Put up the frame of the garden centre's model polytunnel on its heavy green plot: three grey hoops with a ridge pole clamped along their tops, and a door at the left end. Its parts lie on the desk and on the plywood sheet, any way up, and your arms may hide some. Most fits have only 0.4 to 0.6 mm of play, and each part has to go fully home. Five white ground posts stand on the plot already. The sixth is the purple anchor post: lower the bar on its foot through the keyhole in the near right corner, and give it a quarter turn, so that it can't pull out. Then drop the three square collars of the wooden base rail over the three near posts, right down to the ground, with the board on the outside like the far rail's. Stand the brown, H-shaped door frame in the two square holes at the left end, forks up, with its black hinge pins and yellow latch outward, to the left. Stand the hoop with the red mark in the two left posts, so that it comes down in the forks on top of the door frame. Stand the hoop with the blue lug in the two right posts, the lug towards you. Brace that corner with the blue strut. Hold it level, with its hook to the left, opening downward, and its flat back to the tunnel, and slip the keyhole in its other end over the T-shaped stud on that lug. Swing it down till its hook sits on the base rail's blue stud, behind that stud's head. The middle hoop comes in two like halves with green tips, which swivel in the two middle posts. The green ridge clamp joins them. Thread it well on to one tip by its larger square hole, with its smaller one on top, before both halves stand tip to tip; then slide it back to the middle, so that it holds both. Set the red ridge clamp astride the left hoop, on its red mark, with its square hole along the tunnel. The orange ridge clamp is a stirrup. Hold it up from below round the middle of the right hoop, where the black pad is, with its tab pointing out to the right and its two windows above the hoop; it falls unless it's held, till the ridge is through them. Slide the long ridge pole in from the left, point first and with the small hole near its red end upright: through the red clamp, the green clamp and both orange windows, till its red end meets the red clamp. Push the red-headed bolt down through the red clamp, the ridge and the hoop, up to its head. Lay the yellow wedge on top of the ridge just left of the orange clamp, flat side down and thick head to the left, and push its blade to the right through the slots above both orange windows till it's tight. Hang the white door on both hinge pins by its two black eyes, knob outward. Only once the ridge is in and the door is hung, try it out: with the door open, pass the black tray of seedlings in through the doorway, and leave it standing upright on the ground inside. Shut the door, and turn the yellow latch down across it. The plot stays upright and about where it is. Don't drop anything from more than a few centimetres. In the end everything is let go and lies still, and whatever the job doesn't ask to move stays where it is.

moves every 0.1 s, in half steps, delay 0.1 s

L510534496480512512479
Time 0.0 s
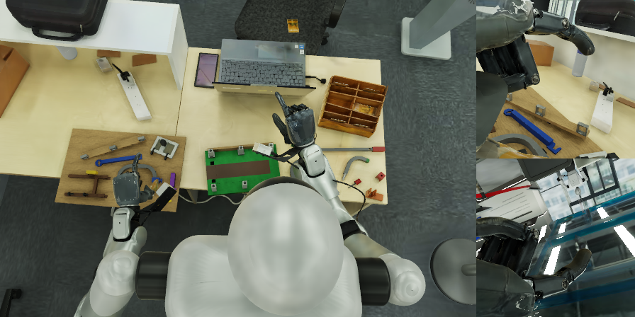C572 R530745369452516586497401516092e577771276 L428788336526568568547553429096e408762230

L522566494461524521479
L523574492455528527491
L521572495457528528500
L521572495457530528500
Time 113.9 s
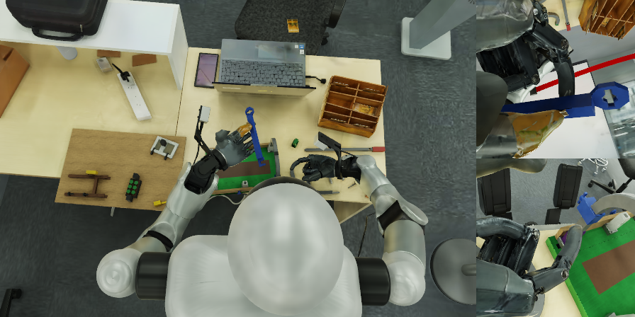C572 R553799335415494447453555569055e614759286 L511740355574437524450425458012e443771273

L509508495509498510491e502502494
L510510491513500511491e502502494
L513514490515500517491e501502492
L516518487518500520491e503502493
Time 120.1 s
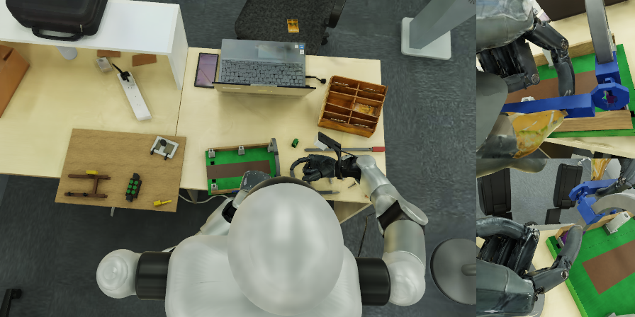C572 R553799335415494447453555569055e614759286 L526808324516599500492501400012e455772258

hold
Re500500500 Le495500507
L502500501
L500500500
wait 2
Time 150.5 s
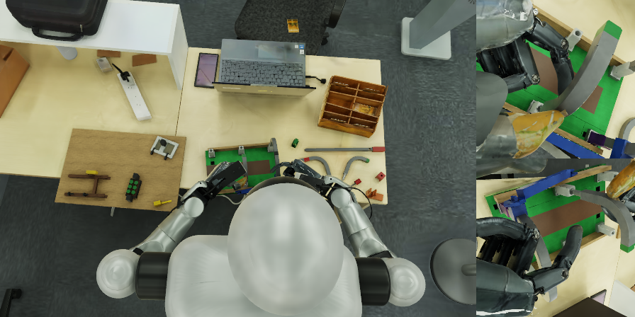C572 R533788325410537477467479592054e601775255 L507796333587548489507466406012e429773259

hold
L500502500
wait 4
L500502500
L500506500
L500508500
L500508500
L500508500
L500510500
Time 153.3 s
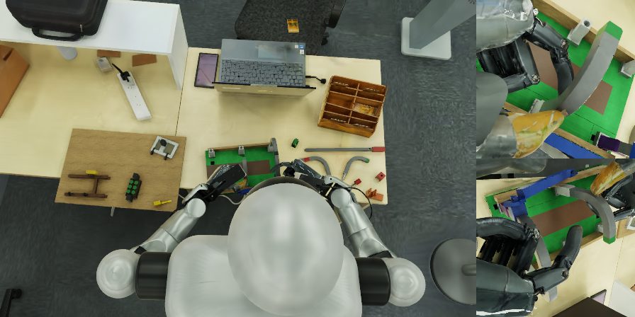C572 R533788325410537477467479592055e601775255 L507803333587548489507466406012e430773259

hold
hold
L500500500500500500507
hold
hold
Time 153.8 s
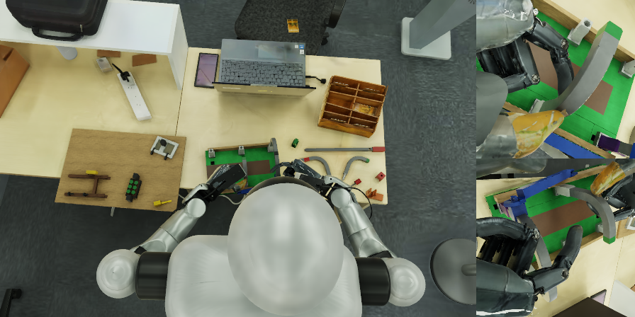C572 R533788325410537477467479592055e601775255 L507803333587548489507466406012e430773259

hold
hold
L500500500501500498514
hold
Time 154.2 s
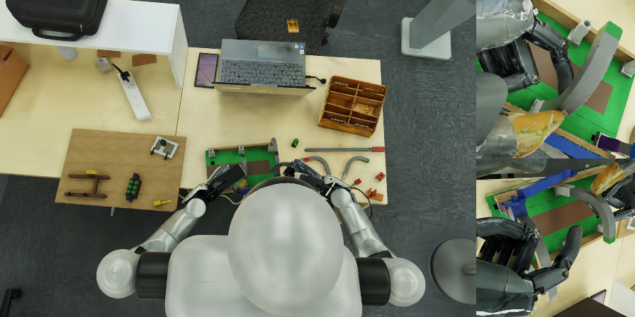C572 R533788325410537477467479592055e601775255 L507803333587548489507466406012e430773259

L500500500500500500494
L500500500500500500491
hold
hold
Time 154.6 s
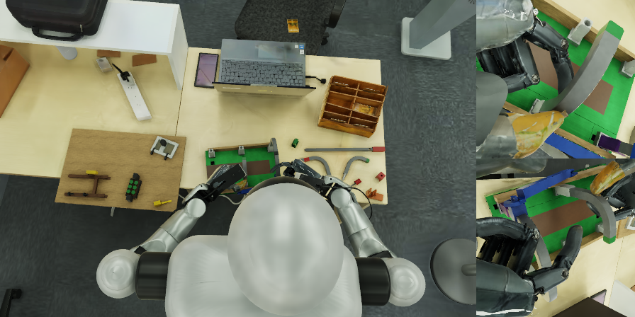C572 R533788325410537477467479592055e601775255 L507803333587548489507466406013e430773259

hold
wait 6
L500500500500500500527
L500500500500500500527
L500500500500500500515
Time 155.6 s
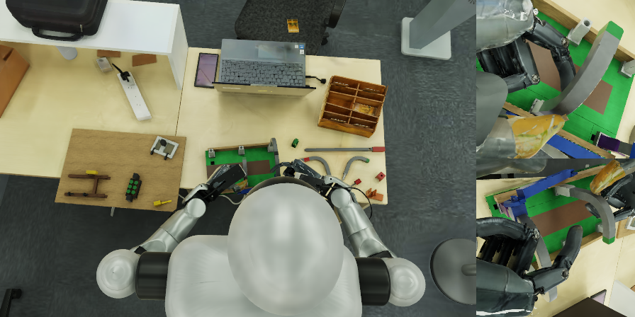C572 R533788325410537477467479592055e601775255 L507803333587548489507466406024e430773259

hold
hold
hold
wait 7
R543518511497512486471 L497498501
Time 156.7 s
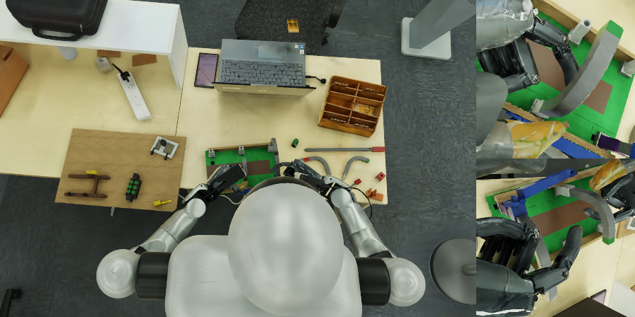C572 R533788325410537477467479592055e602775255 L507803333587548489507466406031e430773259

R586536521493522474471 L495498502
R612544527493528469487 L493498502
R612542527493530469500 L491496501
R613542525492530467500 L491496501
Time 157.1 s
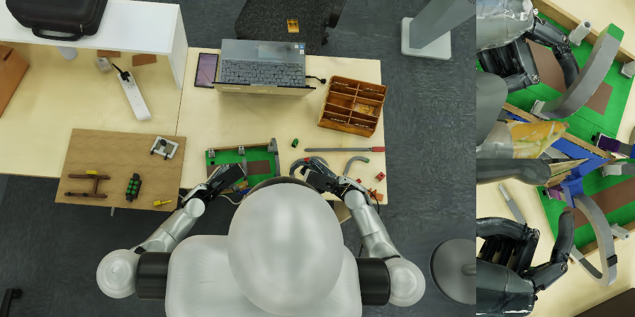C572 R549795329415552488479488597029e608774252 L507802333587547489507466406031e430773259

R613542525491530468500 L491498501
R612542527493530469500 L494500500
R612544527494530467500 L494498500
R613546525491530468500 L491498501
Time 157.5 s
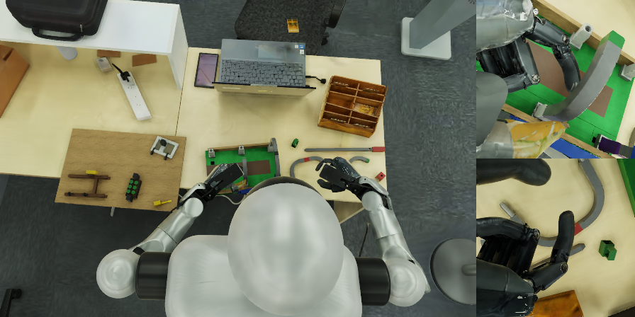C572 R572804335428570501498497600029e615771249 L506802333587547489507466406031e429773259

R612544527491530468500 L488496502
R612544527491530468500 L487496501
R611542529493530469500 L487496499
R609540528493530469500 L487498499
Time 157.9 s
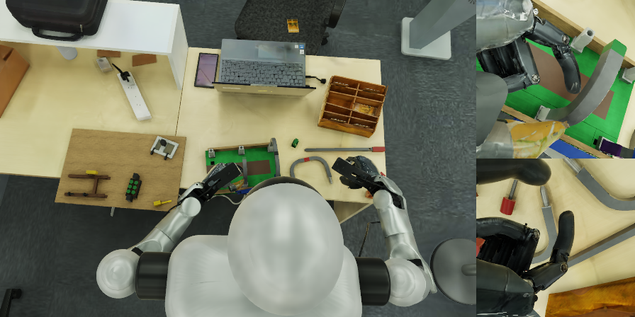C572 R595813340448585509519501598029e618769250 L504801334587547489507466406031e427773258

R604538526492528471500 L487496501
R594534524493526474500 L487496501
R584530522494522476500 L487496501
R546516514498512488500 L491498501
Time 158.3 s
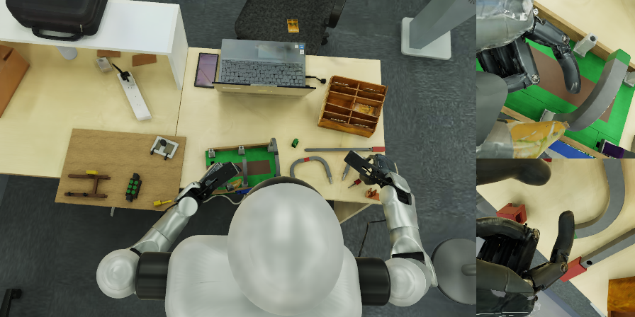C572 R615821345468594512537501593029e620768254 L502800334587547489507466406031e426772258

R512504507
hold
hold
hold
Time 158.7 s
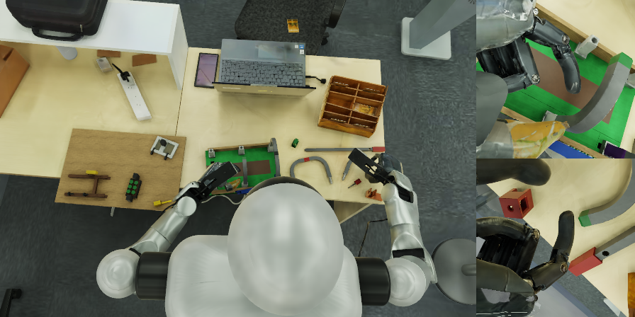C572 R619823346472595513541500591029e620768257 L501799334587547489507466406031e425772258

hold
R504506517
R509510532
R512506535498502499500
R510504530
R506506524
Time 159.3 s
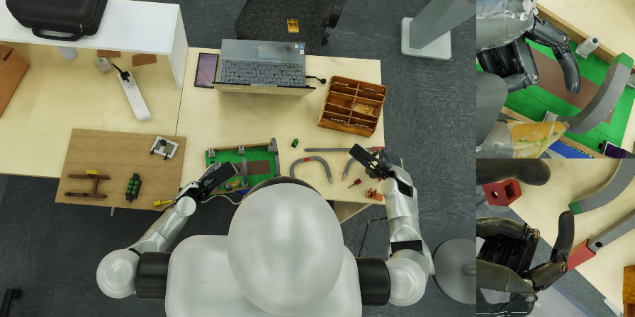C572 R621824352472595512541500591029e619768262 L501799334587548489507466406031e425772258

R502508518
R500506515
R501506513
R503506514
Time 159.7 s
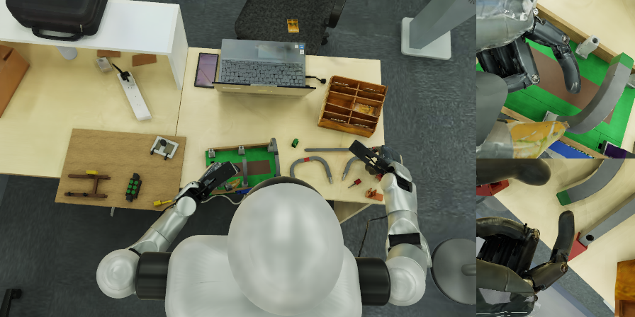C572 R621826355472595512541501591029e618767267 L501799334587548489507466406031e425772258

R504508512
R503504510
R500502504
hold
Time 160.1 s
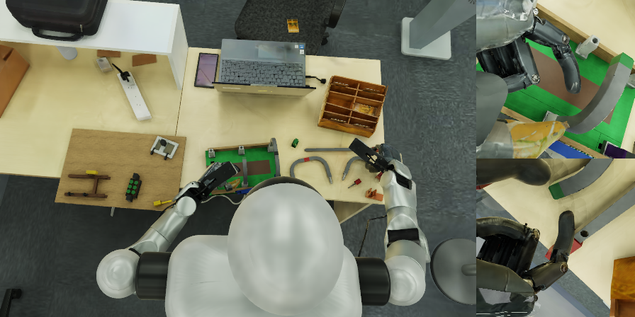C572 R622827357472595512541501591029e617766270 L501799334587548489507466406031e425772258

hold
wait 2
R497504501
R497508501
R496510500
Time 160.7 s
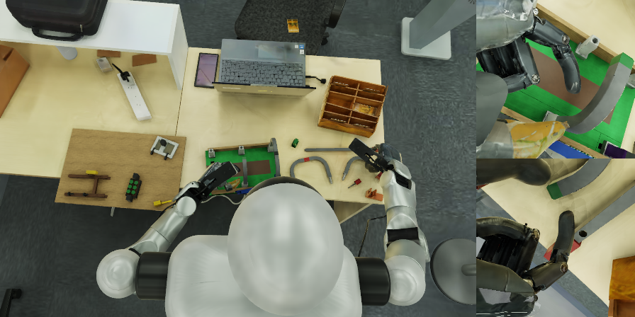C572 R622828357472595512541501591029e617766270 L501799334587548489507466406031e425772258

R497510501
R497508501
R500504500
R500504500500502500494
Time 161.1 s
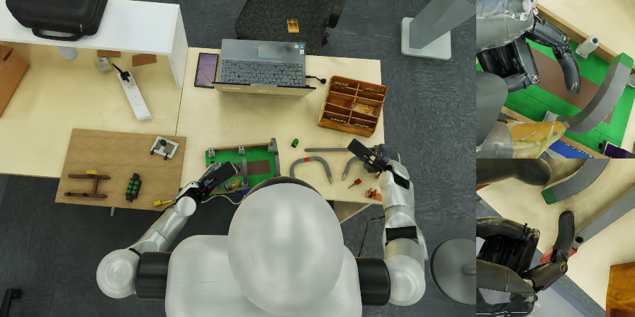C572 R621829357472595512541501591029e616766271 L501799334587548489507466406031e425772258

R500504500500502500494
R500504500
R502504501
hold
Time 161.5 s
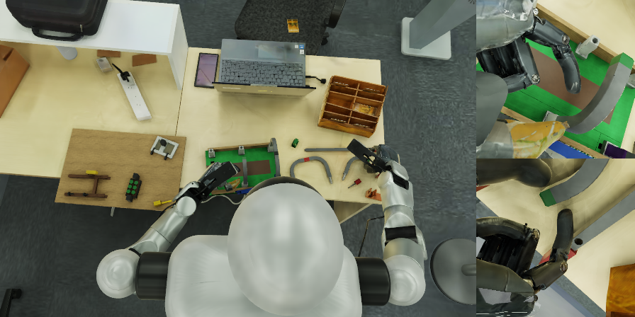C572 R621830357472595512542501591025e615766272 L501799334587548489507466406031e425772258

R500504500
R500500500
R500500500
hold
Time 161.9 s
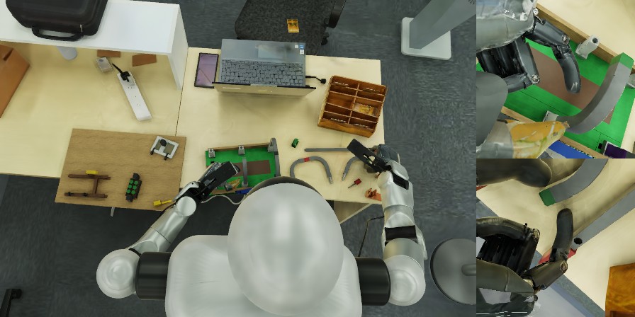C572 R621830357472595512542500591025e615766272 L501799334587548489507466406031e425772258

hold
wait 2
R501500498500500500492
R501502496500498500492
R501502496500498500482
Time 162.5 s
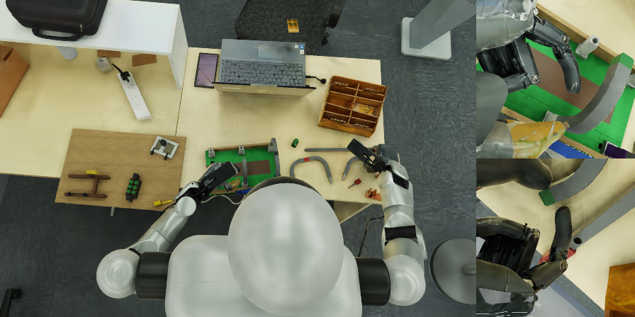C572 R621830357472595512542501591018e615766272 L501799334587548489507466406031e425772258

R503500499500500500486
R501502498500500500492
R501502498500500500492
R500500500500500500492
R500500500
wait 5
R496476499 L501490487499498497500
R490450498503496499492 L499478476497498492500
